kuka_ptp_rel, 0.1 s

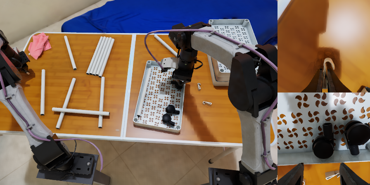R joints 29 128 106 -68 0 -51, 374 -99 74, -1 -1 -100, 99 -17 -1, 44. L joints 41 145 124 -61 1 -3, 393 651 25, 11 8 -99, 69 -72 2, 6. Camera -78 0 731, 49 10 -87, 11 -99 -5

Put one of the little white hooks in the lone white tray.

R: PTP_REL {A1 -0.55, A2 -1.92, A3 -2.65, A4 0.81, A5 -0.14, A6 1.92}
R: GRIP(42.8)
L: PTP_REL {A1 -0.33, A2 -1.13, A3 -1.12, A4 -0.77, A5 0.13, A6 0.83}
L: GRIP(0.0)
